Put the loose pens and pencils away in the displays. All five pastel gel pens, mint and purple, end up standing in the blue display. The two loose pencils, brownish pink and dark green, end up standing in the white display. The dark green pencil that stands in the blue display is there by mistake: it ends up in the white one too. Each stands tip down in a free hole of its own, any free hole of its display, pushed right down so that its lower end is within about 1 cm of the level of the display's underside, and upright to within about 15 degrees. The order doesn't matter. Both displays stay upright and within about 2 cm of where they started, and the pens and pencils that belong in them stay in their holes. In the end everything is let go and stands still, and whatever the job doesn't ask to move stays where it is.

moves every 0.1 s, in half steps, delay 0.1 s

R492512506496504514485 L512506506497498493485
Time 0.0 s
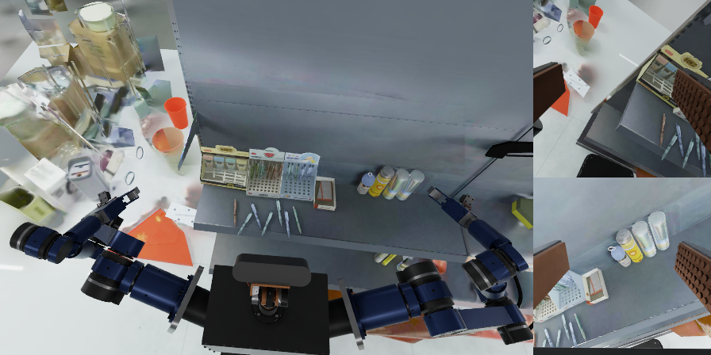C558 R639710368508561579582541461075 L390727378507561579589461523075

R484524513493510526485 L523516507490494485485
R474542518486520547488 L547538508478488469488
R468556523480528565500 L570554511469482455500
R465566523475536574500 L588572501457474440500
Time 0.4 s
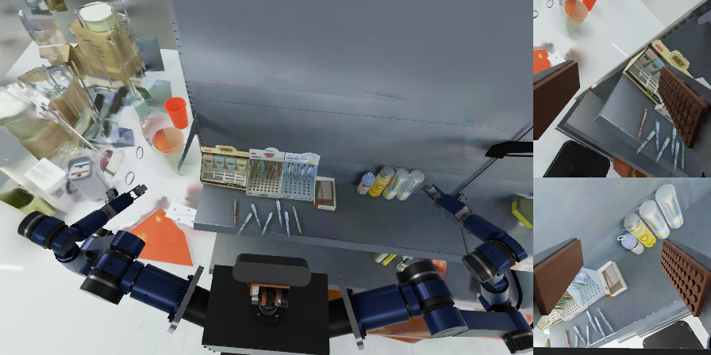C558 R633716371498567575564558450058 L399730381515565574578446532059

R463570522470544578500 L602578493448466429500
R463566522469548576500 L599574492443458425500
R465562520468550575500 L595566493441454427500
R464560519468552575500 L590556500444450430500
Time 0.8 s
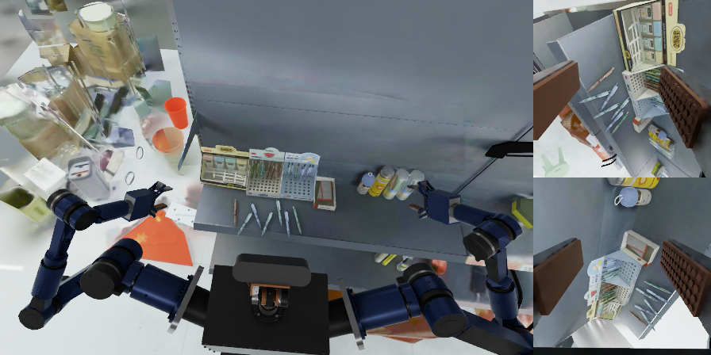C558 R624728377478573564504566425058 L422742383537573557528433568059

R464556519466552573500 L585550506442446431500
R457552517465552572500 L585544514442446434500
R451550519462552571500 L588542517442446434500
R441550519461550573500 L597536519441448432500
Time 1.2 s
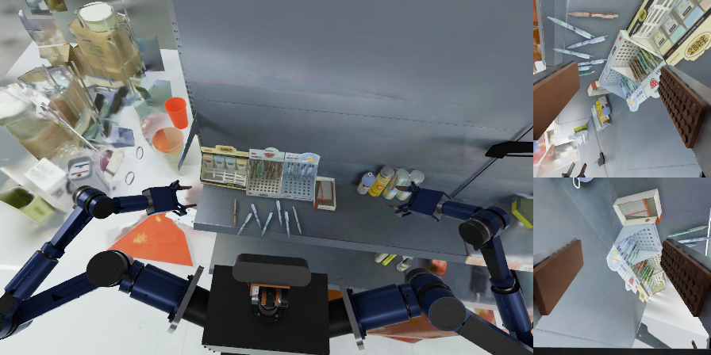C558 R613738382460570559443531424058 L441748387556568548465467588059

R434550520460550571500 L603536520439450431500
R433550518458550569500 L609530518439452431500
R433548515457550568500 L610530512435454432500
R441552516456552566500 L610526509436456433500
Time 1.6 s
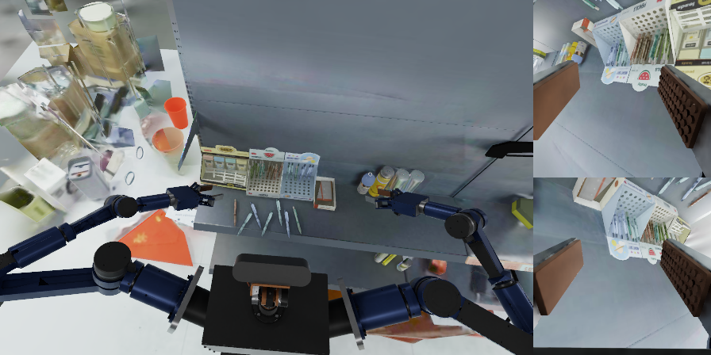C558 R598745388445560558417471452058 L463752395571552547433531567059

R447554517456550566500 L609526508435458435500
R458562515454552565500 L606532510430456435500
R466566515452554562500 L604534511430456438500
R474570513454556560500 L601544511427454441500
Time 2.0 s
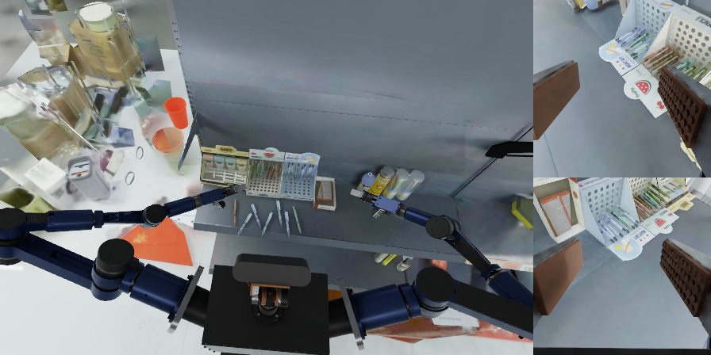C558 R588755393441550564436423502058 L484756401576538553448584515059

R480574511454556560500 L601548517427454444500
R483576508455554562500 L598556526428450445500
R483576508456554563500 L594562535429446450500
R478570508459554567500 L595560539432444450500
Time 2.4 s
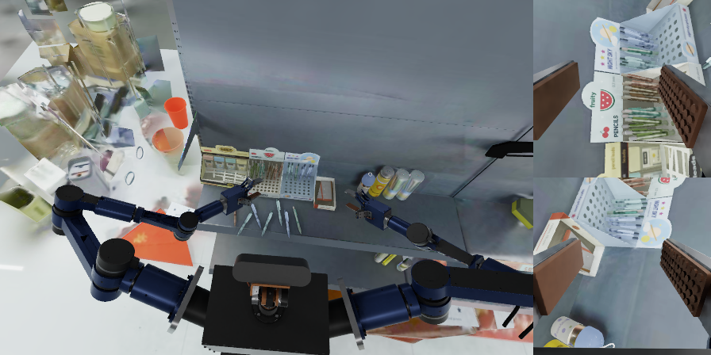C558 R584769397448545572490413548058 L502766409568537563494589454059

R471564505463550568500 L594554547436440449500
R462552500466546573500 L592540547443436448500
R452542498470544578500 L590528545449432449500
R449530494473538575500 L585512532457434450500
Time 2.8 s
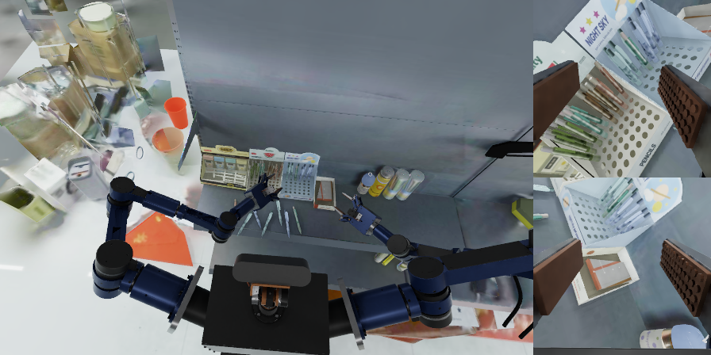C558 R578779400455539580555441559058 L519776422550544574554551433059

R450520492477532570500 L576496521465436454500
R460512491484526559500 L559490509475448459500
R464508488488520548500 L547484498484458464500
R474504490491514533500 L531492493488470476500
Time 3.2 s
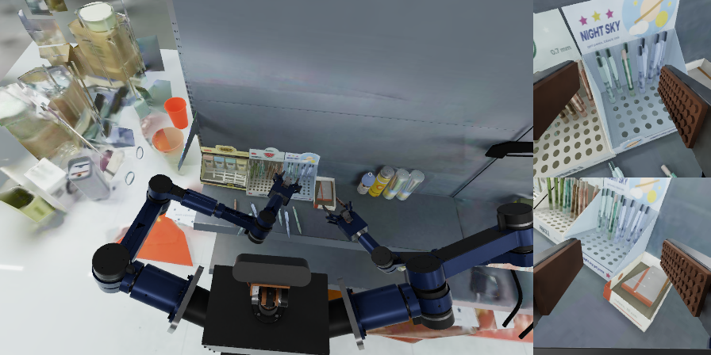C558 R570782400458529586587486547058 L532775427531549582591512459059

R482502494493508523500 L525492490492480483500
R492500496497504512500 L512498493495490491500
L505502496
L500506497
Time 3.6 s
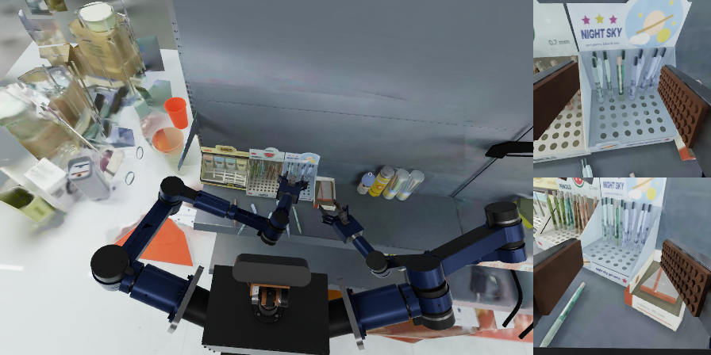C558 R567783399459526587591501542058 L536773427525549584596500472059

L500506497
L502504496
L503504497
L502504499
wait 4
L502506509502496499494
L505512516503494497494
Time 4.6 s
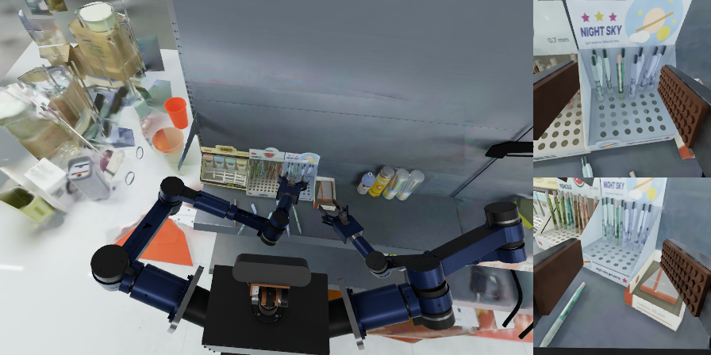C558 R567783399459526587591501542058 L536774427524549584596500472058

L511528530506488495475
L513540546509482492479
L514542543508482494472
L512538537507484497486
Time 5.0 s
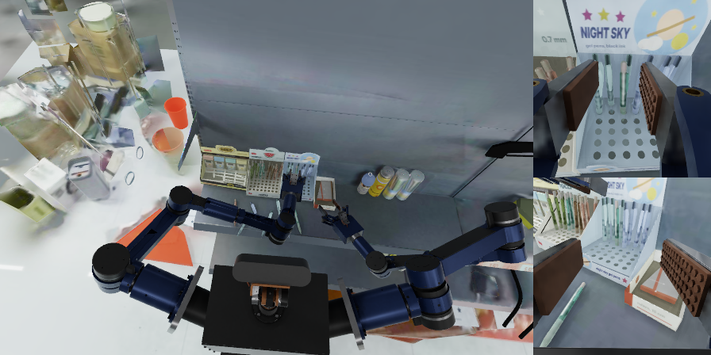C558 R567783399459526587591501542058 L537779435517544588598497482029

L512526524506490498487
L507518512503494497495
L502508506
hold
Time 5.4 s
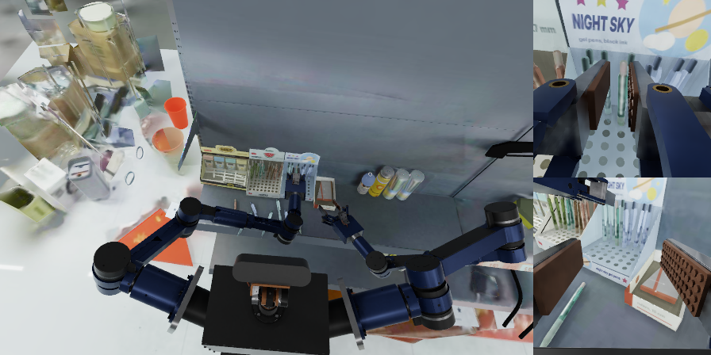C558 R567783399459526587591501542058 L539784440512540591599496489014

hold
hold
L503506510
L506512523
L506510526
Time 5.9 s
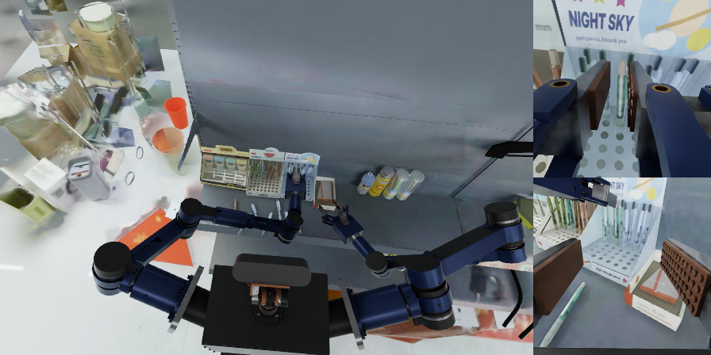C558 R567783399459526587591501542058 L539785442512540591599496489013

L504508525
L503506523
L503504520
L500500510500500500486
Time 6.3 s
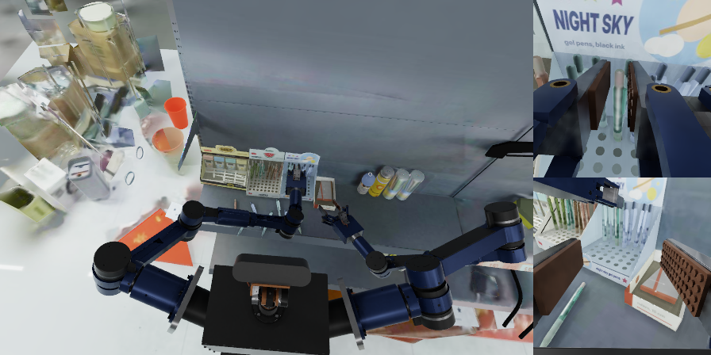C558 R567783399459526587591501542058 L540786447512540591599495489013

L501498502500500500486
L500500500500500500493
L500500500500500500493
L500500500500500500493
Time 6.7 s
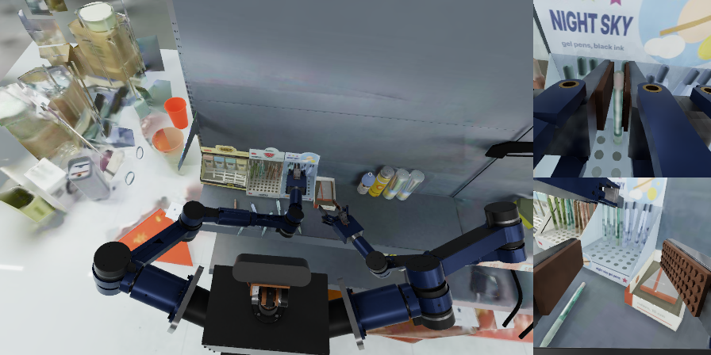C558 R567783399459526587591501542058 L541787448512540591599495489008

hold
hold
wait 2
L500484503
L498468504
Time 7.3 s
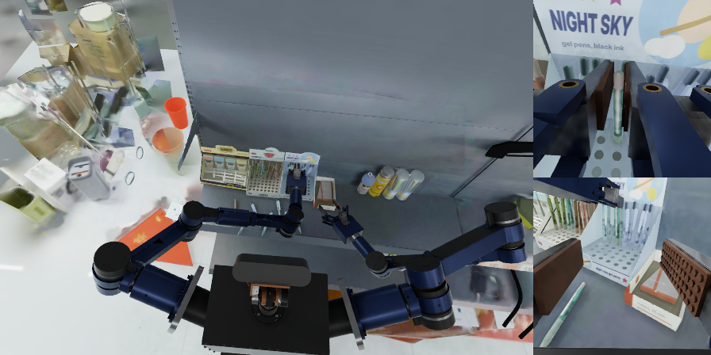C558 R567783399459526587591501542058 L541786448512540591599495489008

L499448506
L499438508
L496440485504504502493
L493446462507506502493
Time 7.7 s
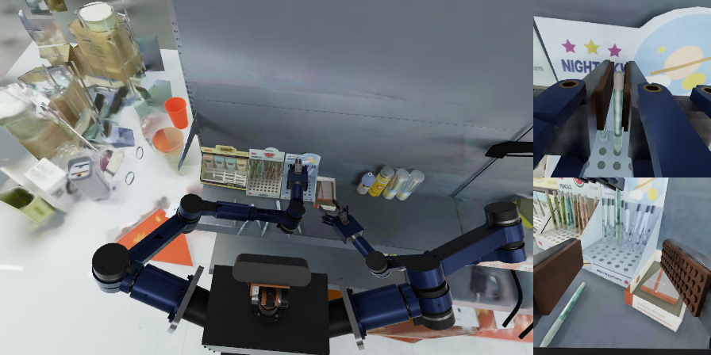C558 R567783399459526587591501542058 L541776447513540591599496488008

L490456433511510501493
L487460413514514502493
L454474429510512502493
L421480456507508502493
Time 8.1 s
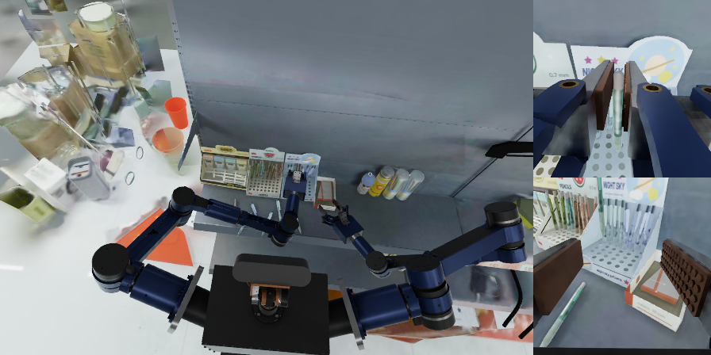C558 R567783399459526587591501542058 L538767433519533592598499480008

L395488487
L384496506
L380500517
L382502515
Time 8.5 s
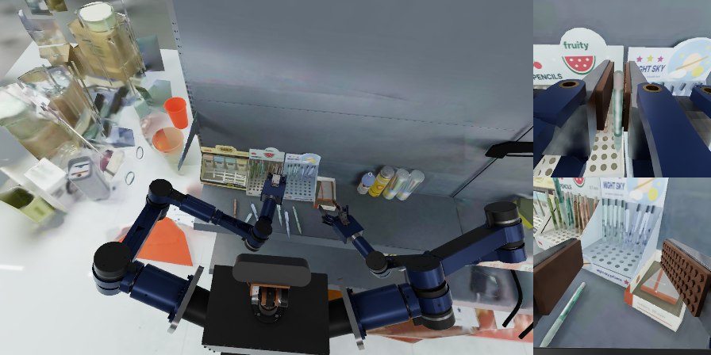C558 R567783399459526587591501542058 L517764430522531593597500477008

L419528517
L455554518
L482552512
L493538508
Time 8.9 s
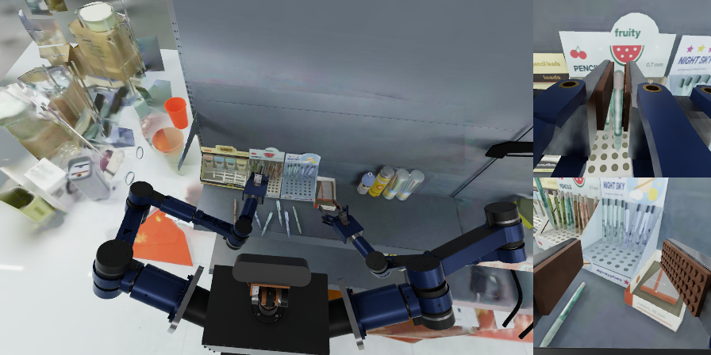C558 R567783399459526587591501542058 L502771433521530593598500478008

L500518503
L500506500
hold
hold
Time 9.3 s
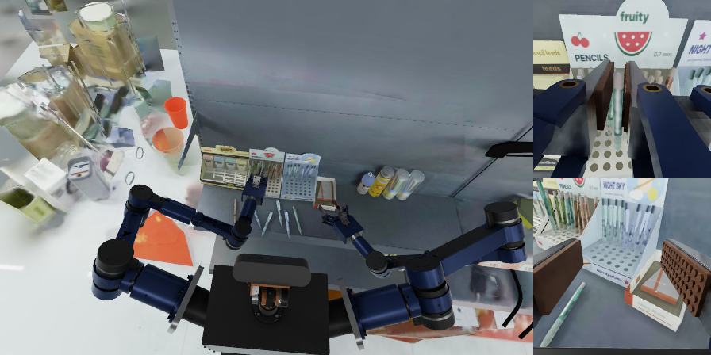C558 R567783399459526587591501542058 L501774434520531593598500478008

L503508500
L506514501
L503522500
L500526500
L499530498
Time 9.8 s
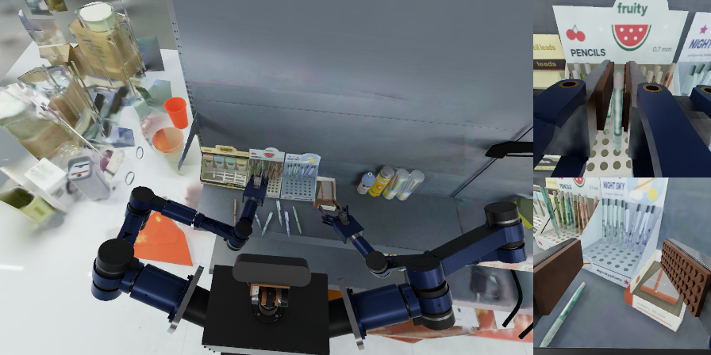C558 R567783399459526587591501542058 L502777434521530593598500478008

L499530498
L500528500
L500524500
L500512500
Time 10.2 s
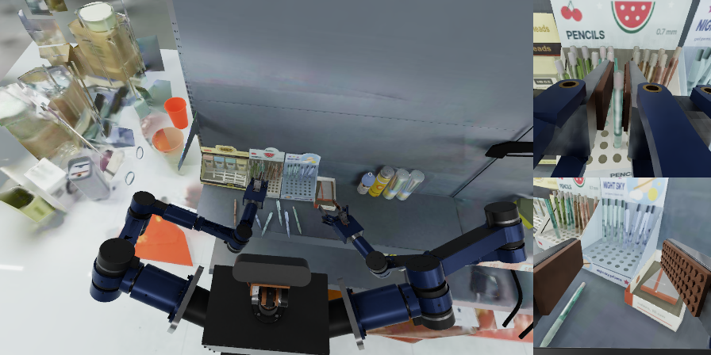C558 R567783399459526587591501542058 L502783434520530593598500478008

hold
hold
hold
L500500500501500502514
L499500498501500502507
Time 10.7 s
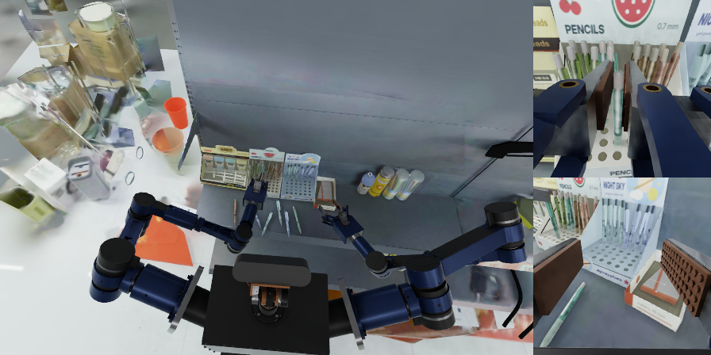C558 R567783399459526587591501542058 L502784434520530593598500478008

L496500483500500500505
L492500468
L486506450482504507500
L478510438466506512500
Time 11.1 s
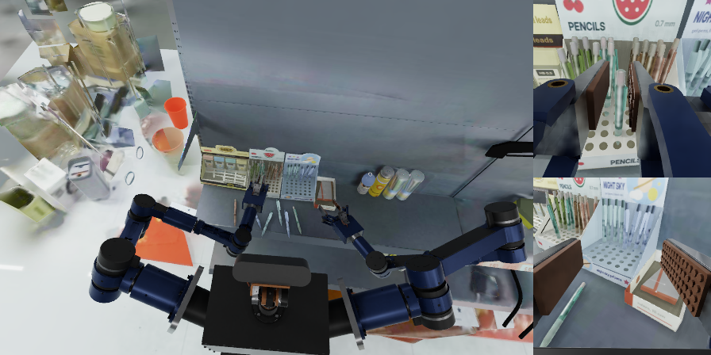C558 R567783399459526587591501542058 L501785429521533592597500477015

L468512428450510517512
L461520419438512522512
L456524423436512523525
L455528428435512521518
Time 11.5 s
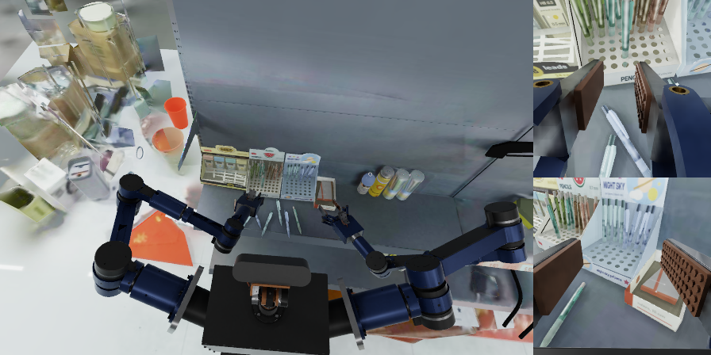C558 R567783399459526587591501542058 L494791411520570568595503469027

L460534440439510520514
L464538452445508518505
L475542466457506514500
L484542477468504511500
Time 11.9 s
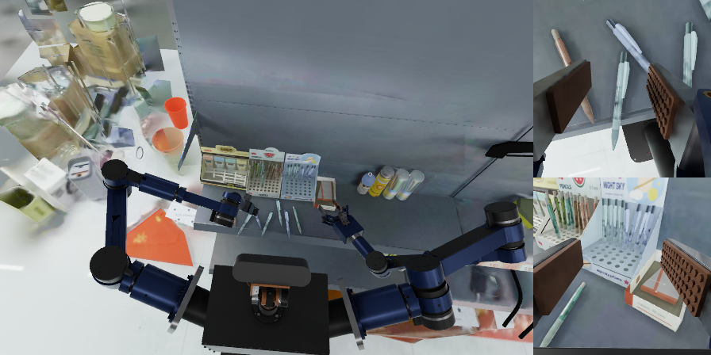C558 R567783399459526587591501542058 L486800398511595530592502460043

L492536486484504505500
L496528495
L496516498
L499504498
